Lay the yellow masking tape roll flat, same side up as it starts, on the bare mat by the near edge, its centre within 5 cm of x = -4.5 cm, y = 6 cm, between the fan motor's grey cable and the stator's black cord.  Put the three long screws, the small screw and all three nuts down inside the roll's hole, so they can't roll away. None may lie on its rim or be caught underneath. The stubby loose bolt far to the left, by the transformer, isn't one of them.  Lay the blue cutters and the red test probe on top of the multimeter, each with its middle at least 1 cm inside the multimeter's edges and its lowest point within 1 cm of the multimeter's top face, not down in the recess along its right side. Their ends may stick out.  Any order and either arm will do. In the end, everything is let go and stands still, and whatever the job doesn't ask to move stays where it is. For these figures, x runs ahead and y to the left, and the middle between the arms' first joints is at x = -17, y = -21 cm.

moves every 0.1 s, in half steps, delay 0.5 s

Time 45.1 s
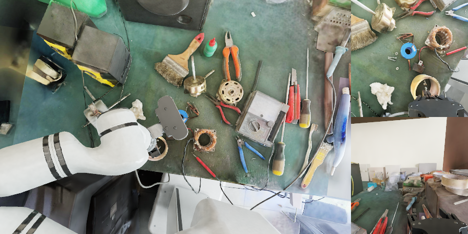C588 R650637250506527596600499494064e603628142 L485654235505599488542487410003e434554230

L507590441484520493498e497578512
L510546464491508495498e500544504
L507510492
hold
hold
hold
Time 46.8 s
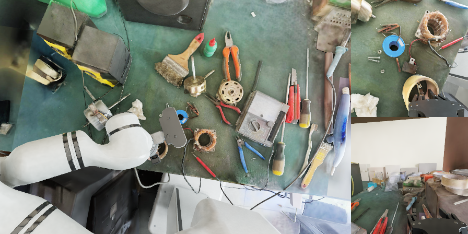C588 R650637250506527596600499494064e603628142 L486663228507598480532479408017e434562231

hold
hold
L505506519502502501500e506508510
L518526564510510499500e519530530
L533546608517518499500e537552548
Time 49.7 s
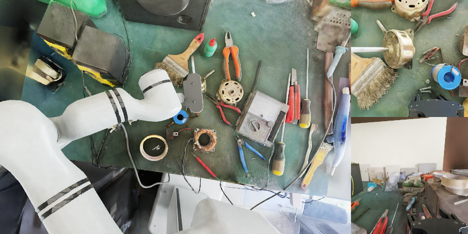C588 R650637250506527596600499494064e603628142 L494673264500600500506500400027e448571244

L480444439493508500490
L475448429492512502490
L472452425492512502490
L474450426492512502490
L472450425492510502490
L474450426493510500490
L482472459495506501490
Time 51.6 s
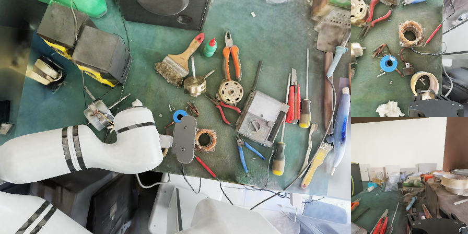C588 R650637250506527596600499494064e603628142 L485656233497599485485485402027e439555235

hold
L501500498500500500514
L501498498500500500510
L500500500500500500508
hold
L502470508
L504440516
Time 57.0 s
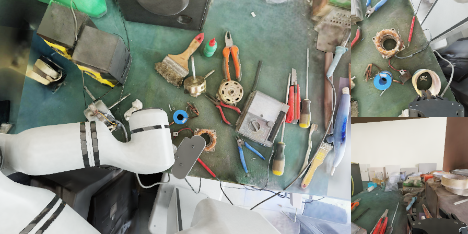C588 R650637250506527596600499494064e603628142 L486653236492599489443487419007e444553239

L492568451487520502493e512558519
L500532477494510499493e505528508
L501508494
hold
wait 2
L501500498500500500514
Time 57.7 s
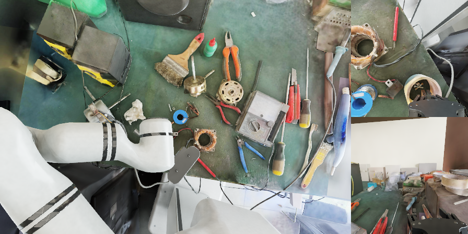C588 R650637250506527596600499494064e603628142 L483666228488598484434480428007e446562243

L501498498500500500512
L500498500500500500509
hold
L505466508
L510434515
L517434545506510494500
L524444565511520490500
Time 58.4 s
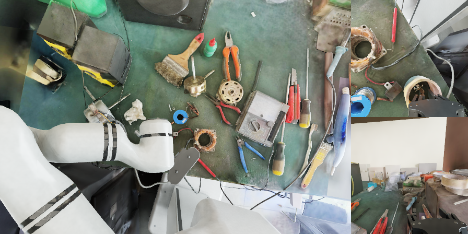C588 R650637250506527596600499494064e603628142 L483667228488598483433479428017e446562243

L514470543509510493500
L502490513
hold
hold
hold
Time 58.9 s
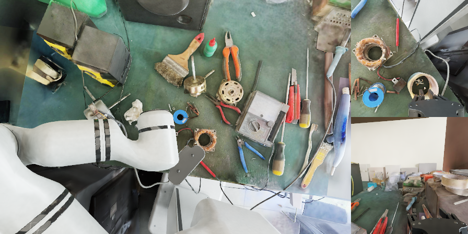C588 R650637250506527596600499494064e603628142 L486656233490598486428483432018e446555242

hold
L509504512501502498500e506506506
L526516546504510493500e512518514
L545532585507520488500e521532524
L549542606510526487500e526540527
L542544606512526491500e529542526
L528538589510522494500e525538520
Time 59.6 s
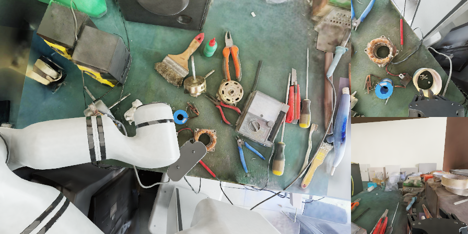C588 R650637250506527596600499494064e603628142 L487653237492599488426486434018e446553241

L517526554507516497500e516524512
L508512518503506499500e507510504
L503504502
hold
hold
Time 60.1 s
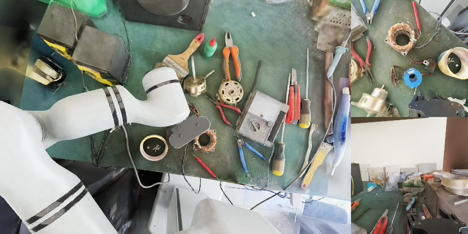C588 R650637250506527596600499494064e603628142 L496662261499600498414498449018e451560246

hold
L500514500
L500524500
L499530497
L499530497
L499530497
L499522497
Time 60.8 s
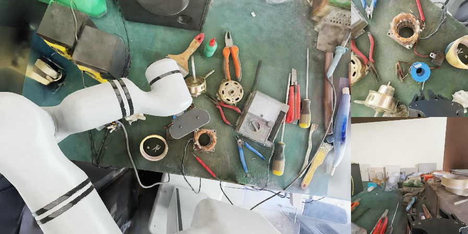C588 R650637250506527596600499494064e603628142 L498665266500600500411500454018e453563247

L499512497
L500508500
L500510500500500500491
L499510497500500500491
L499508497500500500485
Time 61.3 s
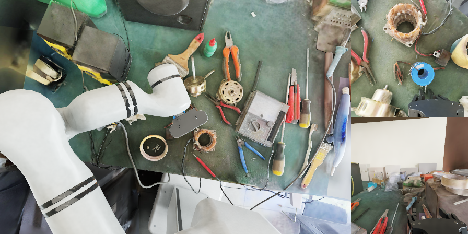C588 R650637250506527596600499494064e603628142 L498671266500600500411500454018e453567248

L498506499500500500489
L499504497
hold
hold
hold
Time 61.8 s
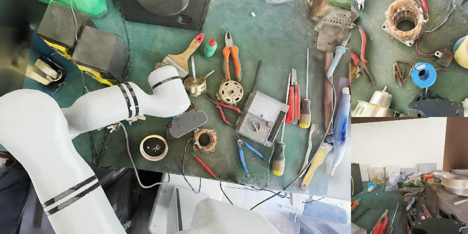C588 R650637250506527596600499494064e603628142 L498673266500600500411500454007e453569248

L490478473497496501497
L483452450493492503497
L472442437494490506497
L469446430496490507497
L465448426493490508497
L467448427494488506497
L467448427494488506497
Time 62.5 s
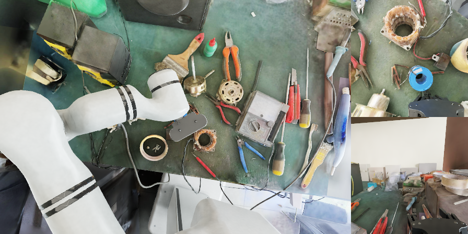C588 R650637250506527596600499494064e603628142 L497671262499600499412499452003e452567247

L466448424493490508497
L481470458497494505497
L492490493
hold
hold
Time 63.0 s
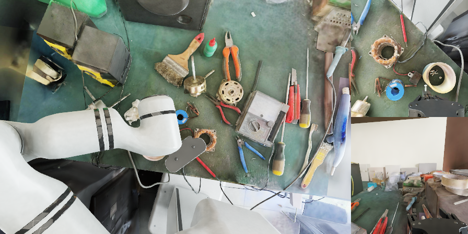C588 R650637250506527596600499494064e603628142 L490657242495600492418491444003e446555242

hold
hold
L495520492497496501497e501516505
L487564476493486508497e507552520
L480596455488482512497e513582529
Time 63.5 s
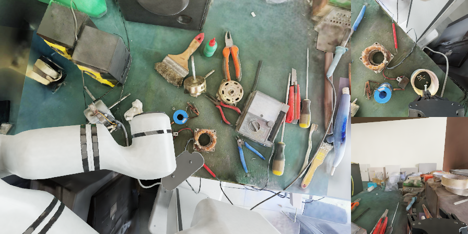C588 R650637250506527596600499494064e603628142 L486652235492599490420488441003e445551239

L490580454489490507497e511572521
L498536476495498501497e505536508
L501508494
hold
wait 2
L501500498500500500516
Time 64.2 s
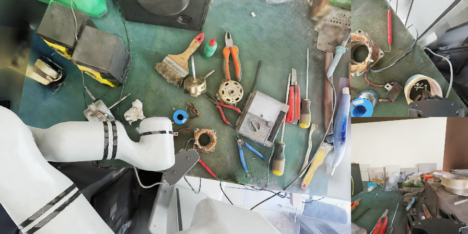C588 R650637250506527596600499494064e603628142 L483667229487598483427479434003e446562243

L500498500500500500516
L500498500500500500512
hold
L508464510
L514428520
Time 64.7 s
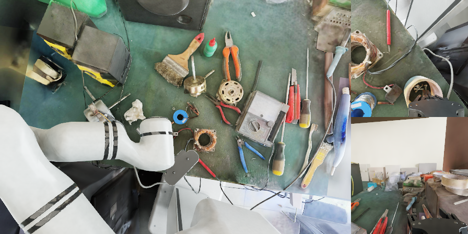C588 R650637250506527596600499494064e603628142 L483667228488598483427479435004e446563243

L525426552505496499500
L532438575508490498500
L538444581509490496500
L537446578508492498500
L523468544505496499500
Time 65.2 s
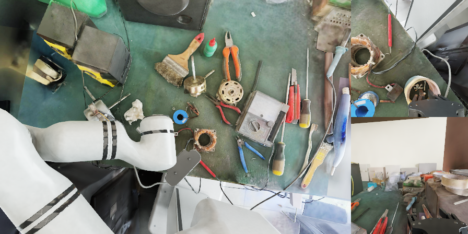C588 R650637250506527596600499494064e603628142 L484662229488598482427479435017e447560243

L510492511
hold
hold
hold
L511522521504492498500e505516508
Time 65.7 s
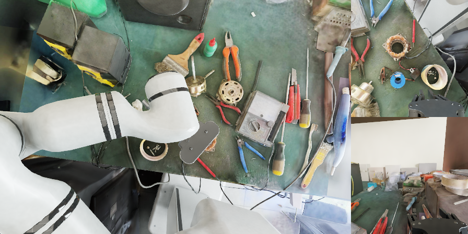C588 R650637250506527596600499494064e603628142 L492647247491599488431486429017e450551244

L535570567514476492500e512552519
L548606596520468486500e518578525
L537592571515478490500e515568518
L515544525505490496500e509534508
L507512500
hold
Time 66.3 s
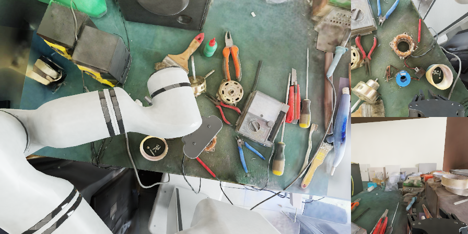C588 R650637250506527596600499494064e603628142 L495650252494599492435490425017e452553245

hold
hold
L499512497
L500524500
L500530500
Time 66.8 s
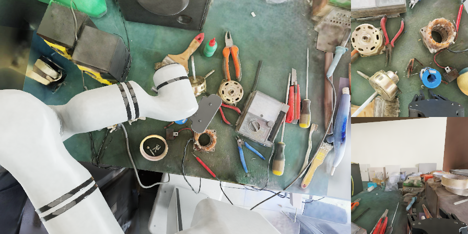C588 R650637250506527596600499494064e603628142 L501664264500600500445500416017e454564248

L500530500
L499530497
L501518498
L501510498
L501508503
L499508502500500500491
L500508500500500500491
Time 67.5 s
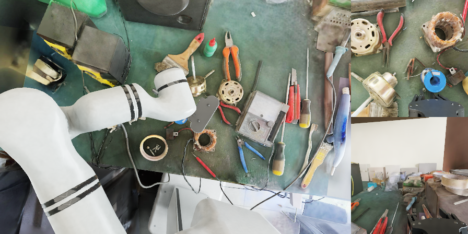C588 R650637250506527596600499494064e603628142 L501670264500600500445500416017e455567248

L498506499500500500485
L498504499500500500490
L498502499500500500492
L498502499500500500492
L498502499500500500492
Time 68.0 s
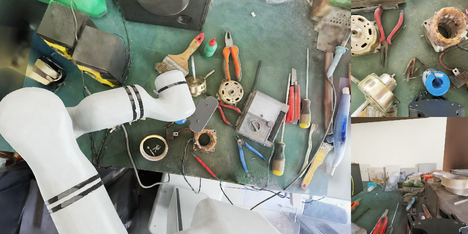C588 R650637250506527596600499494064e603628142 L501673264500600500445500416012e455569249

hold
L488478477498502503492
L477454456495504504492
L469444447495504504492
L464448439494502506492
L461450433491504507492
L462450435494504506492
L462450435494504506492
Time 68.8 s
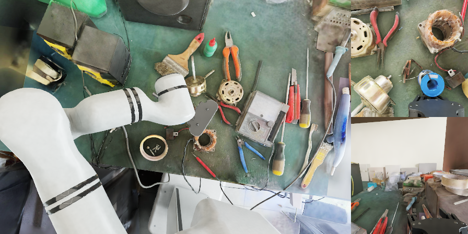C588 R650637250506527596600499494064e603628142 L500671260499600498444498417008e454567248

L463450434494504506492
L477470465
L490492494
hold
hold
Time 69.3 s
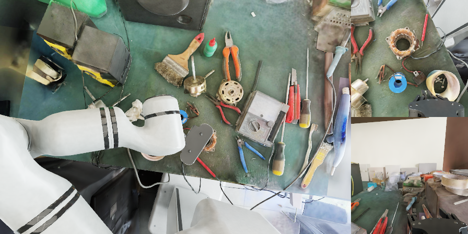C588 R650637250506527596600499494064e603628142 L491658242495600492441490420008e448556243

hold
L494518494497502501492e501514505
L480558474491504507492e502548515
L473586451486508508492e507576520
L483572450488508505492e505566515
L495534474495504501492e503532507
L502508492
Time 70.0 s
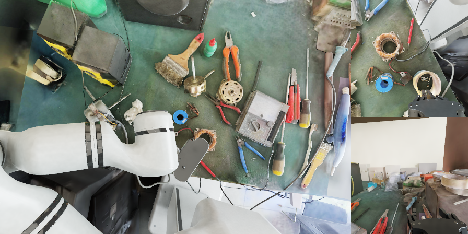C588 R650637250506527596600499494064e603628142 L487653236492599490440487421008e445552240

hold
hold
hold
hold
L500500500500500500514
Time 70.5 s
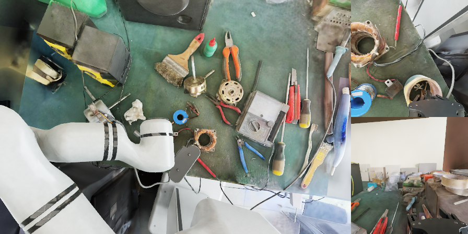C588 R650637250506527596600499494064e603628142 L483667228487598484438479425008e446563243

L500498500500500500511
L500498500500500500508
hold
L508466507
L514432511
L540430503504502498500
L562442490508504495500
L575450484506506494500
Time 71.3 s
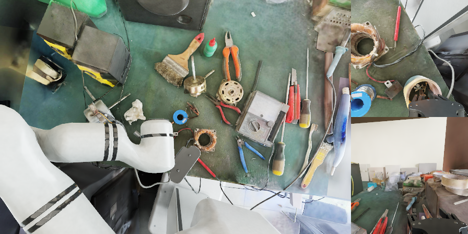C588 R650637250506527596600499494064e603628142 L483667228487598483437479425017e446562243

L578452482506508494500
L547472488505506496500
L512492495
hold
hold
